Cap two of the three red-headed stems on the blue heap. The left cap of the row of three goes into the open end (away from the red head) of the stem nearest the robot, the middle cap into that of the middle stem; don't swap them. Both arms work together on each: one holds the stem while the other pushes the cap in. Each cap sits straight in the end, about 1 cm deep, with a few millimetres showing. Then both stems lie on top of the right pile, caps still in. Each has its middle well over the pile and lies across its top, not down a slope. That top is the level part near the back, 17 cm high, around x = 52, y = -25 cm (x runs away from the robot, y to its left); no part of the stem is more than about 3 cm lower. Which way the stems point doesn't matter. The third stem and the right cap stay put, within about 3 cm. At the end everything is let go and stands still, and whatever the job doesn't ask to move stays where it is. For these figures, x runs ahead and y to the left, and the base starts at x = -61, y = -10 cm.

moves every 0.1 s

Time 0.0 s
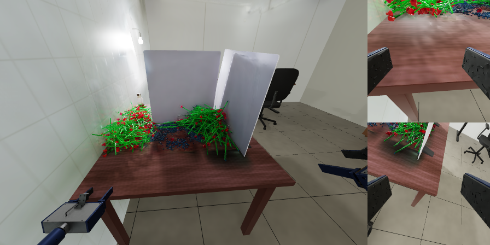C530 R618576321495562578590469531086e660585274 L404640339502536593600497499086e402628196 E500530

L506499501500500503473
L509496504500500507474
L510495504500500508491
L507495503500500506500
L507495504500500505500
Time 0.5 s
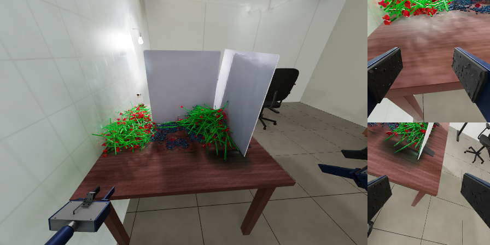C530 R618576321495562578590469531086e660585274 L409640339499536593600505499060e409629197 E500530

L509494504500500507500
L510493504500500508500
L510493505499501508500e504505510
L510493505499501507500e501506510
L507494504500501506500
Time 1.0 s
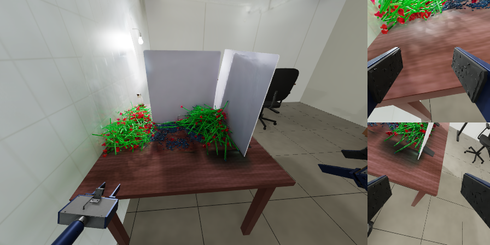C530 R618576321495562578590469531086e660585274 L416636341496537593598518497060e415632202 E500530

L506494503500501506500
L508493504499501507500
L509492505498502507500
L509491505499502506500
L510491505499501506500
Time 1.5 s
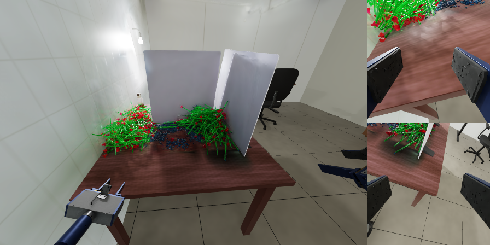C530 R618576321495562578590469531086e660585274 L422633343495539592596528493060e418634208 E500530

L507493504499501506500
L506492504499502506500e497506515
L508491504498503506500e497507519
L509490505498503506500
L508490505498502506500
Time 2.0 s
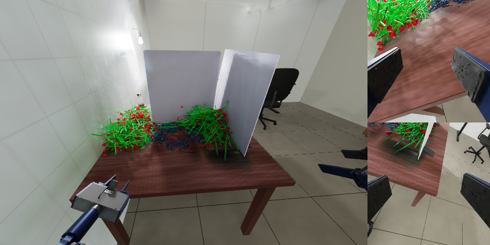C530 R618576321495562578590469531086e660585274 L428630345495543590592538487060e420637216 E500530

L508490505498502506500
L506492504499502505500
L505491504499502504500
L506490504498503505500
L507489505498503505500
